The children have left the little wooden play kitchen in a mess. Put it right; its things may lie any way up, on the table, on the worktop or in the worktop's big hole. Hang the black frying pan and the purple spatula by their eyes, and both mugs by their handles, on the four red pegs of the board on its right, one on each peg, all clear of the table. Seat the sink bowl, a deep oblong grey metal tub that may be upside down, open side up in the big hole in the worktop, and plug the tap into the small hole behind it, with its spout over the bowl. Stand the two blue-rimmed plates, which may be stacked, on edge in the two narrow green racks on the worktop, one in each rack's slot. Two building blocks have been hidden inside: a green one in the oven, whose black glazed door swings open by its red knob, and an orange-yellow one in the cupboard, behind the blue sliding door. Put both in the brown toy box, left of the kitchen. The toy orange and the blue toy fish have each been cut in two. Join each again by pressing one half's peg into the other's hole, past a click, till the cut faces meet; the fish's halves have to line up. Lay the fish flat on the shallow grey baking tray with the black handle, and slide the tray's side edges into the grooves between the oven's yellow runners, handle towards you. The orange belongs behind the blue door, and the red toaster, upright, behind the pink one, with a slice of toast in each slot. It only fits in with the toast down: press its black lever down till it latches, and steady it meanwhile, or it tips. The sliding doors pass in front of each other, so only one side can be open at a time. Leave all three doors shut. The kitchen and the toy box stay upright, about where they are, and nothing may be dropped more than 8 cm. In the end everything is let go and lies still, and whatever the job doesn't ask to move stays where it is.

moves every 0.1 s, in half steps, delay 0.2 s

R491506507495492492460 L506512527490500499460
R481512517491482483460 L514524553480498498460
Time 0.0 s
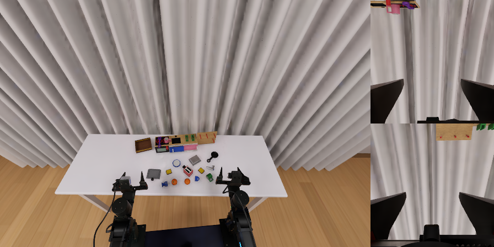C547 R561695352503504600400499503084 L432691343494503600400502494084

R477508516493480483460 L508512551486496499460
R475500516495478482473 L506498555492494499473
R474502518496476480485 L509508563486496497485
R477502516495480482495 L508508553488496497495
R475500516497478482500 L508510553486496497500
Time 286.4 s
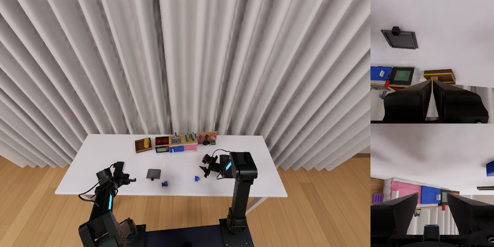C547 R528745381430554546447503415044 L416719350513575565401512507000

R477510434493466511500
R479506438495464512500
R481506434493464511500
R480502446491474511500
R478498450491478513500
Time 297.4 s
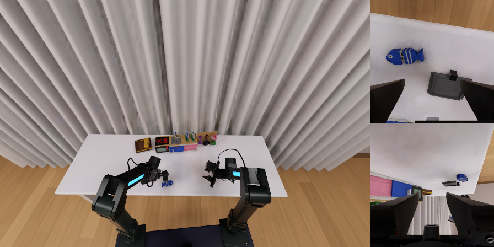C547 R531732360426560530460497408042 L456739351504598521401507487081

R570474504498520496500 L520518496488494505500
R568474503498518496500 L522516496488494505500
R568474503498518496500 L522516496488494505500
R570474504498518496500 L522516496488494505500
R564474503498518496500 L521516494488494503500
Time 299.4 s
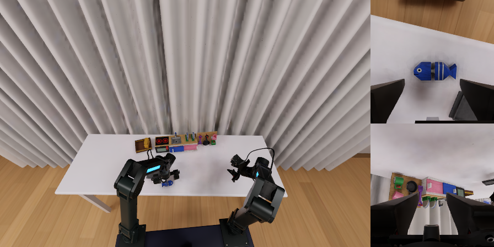C547 R569720363447566553429499430042 L471746352502600501402502478081

R500496500 L494504496
R500494500 L494502496
R500496500 L496502498
hold
hold
hold
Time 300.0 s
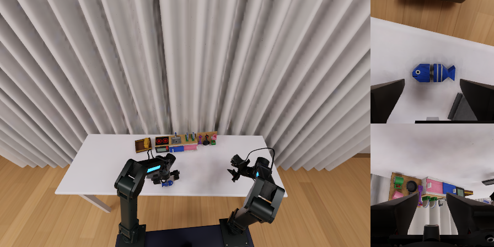C547 R569719363447566553429500430042 L471747351501600500402501478081

hold
L498512500
L498522500
L498524500
L500520504502500502500
L502516504
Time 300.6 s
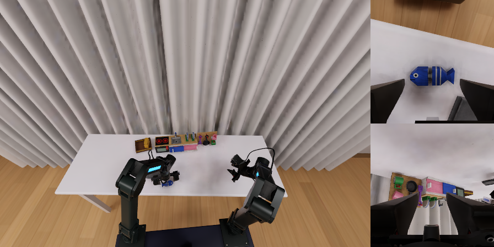C547 R569719363447566553429500430042 L470749350500600499402500478081

L500516504
L500516502
L500512502
L500510502
L500510502
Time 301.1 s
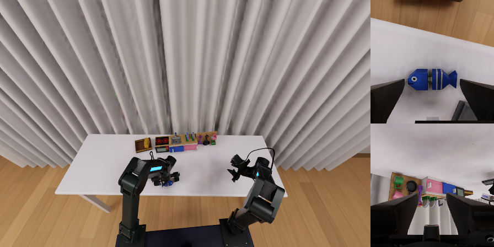C547 R569719363447566553429500430042 L470753351499600500402499478081

L500508500
hold
hold
hold
hold
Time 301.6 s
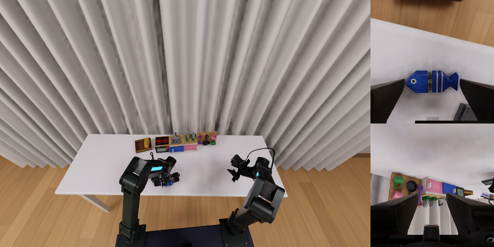C547 R569719363447566553429500430042 L470754351499600500402499478081

L500500502500500500471
L500500500500500500470
L500500500500500500482
L500500500500500500487
L500500500500500500487
L500500500500500500487
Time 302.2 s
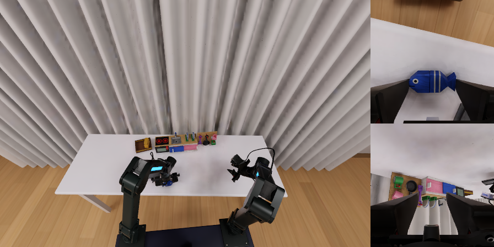C547 R569719363447566553429500430042 L470755351499600500402499478066

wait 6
L500482500
L500464500
L500450500
L500450498
L483456509500488500490
L466460521500474500490
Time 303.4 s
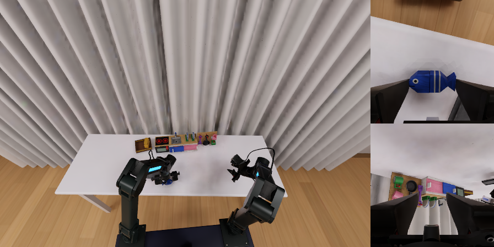C547 R569719363447566553429500430042 L470748351499600501402500478066

L447478534500468500490
L441496539500468500490
L456504529500478500490
L459510531500480500490
L459512535500480500490
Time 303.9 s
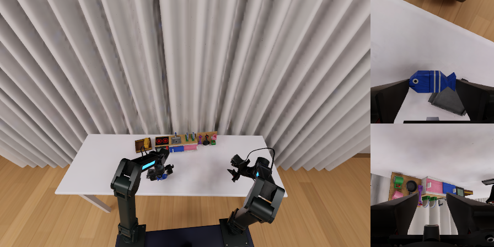C547 R569719363447566553429500430042 L461743358499600501408500460066

L455514535500480498490
L472506522500488498490
L480504519500490498490
L482504519500490498490
L481504517500490498490
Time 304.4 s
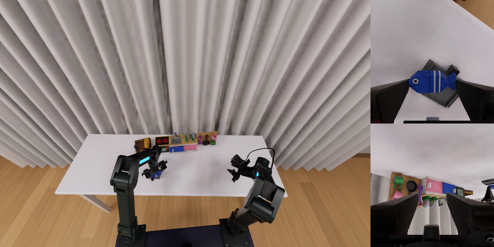C547 R569719363447566553429500430042 L452746364499600500415499448066

L483502515500490500490
L487502513500492500490
L487502509500494500490
L487502509500494500490
L487502509500494500490
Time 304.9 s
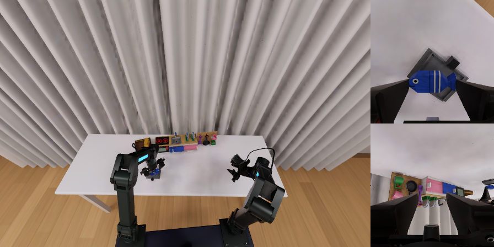C547 R569719363447566553429500430042 L448747368499600501418499442066

L487502509500494500490
L492500505
L498500504
L500500502
hold
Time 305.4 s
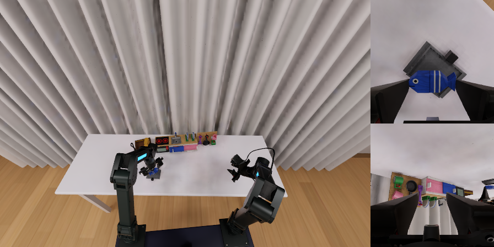C547 R569719363447566553429500430042 L446748369499600501420500440066

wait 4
L500506500
L498514500
L498512500
L500512500
L500514502
L500514500
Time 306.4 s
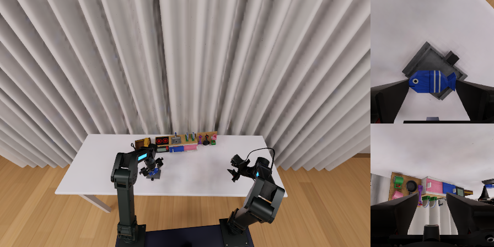C547 R569719363447566553429500430042 L446749369499600500421499439066

L498514500
L498514500502500502490
L498514500
L500508500
L500504500
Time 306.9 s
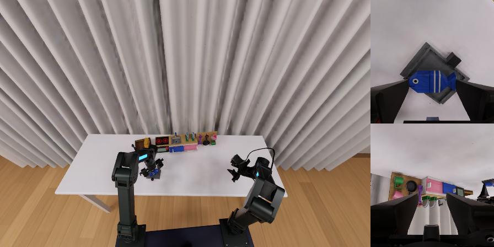C547 R569719363447566553429500430042 L445752369498600501421499439066

hold
hold
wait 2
L500500500502500500514
L500500500502500500514
L500500502500500500510
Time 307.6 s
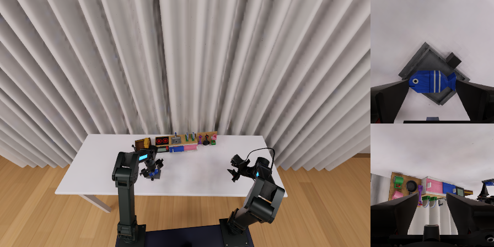C547 R569719363447566553429500430042 L445753369498600501421499439067

hold
hold
hold
hold
hold
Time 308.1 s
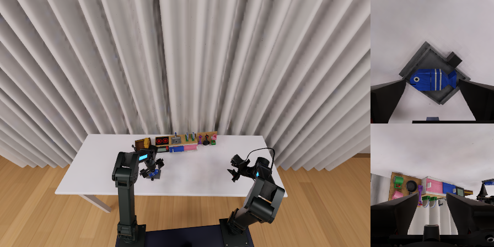C547 R569719363447566553429500430042 L445753369498600501421499439078

L500484498
L500468500
L502456500
L502454500
L515438519511500507460
L527422542523502516460
L537428559527502518465
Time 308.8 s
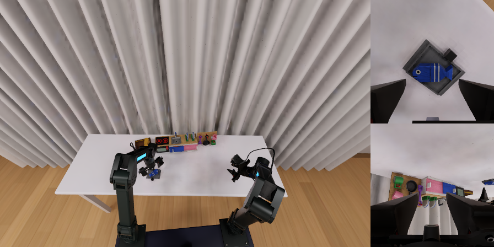C547 R569719363447566553429500430042 L445745370497600502421499439071

L533448559523500516484
L530464553519498514494
L532472557517498513500
L533476563519498516500
L535480561517500513500
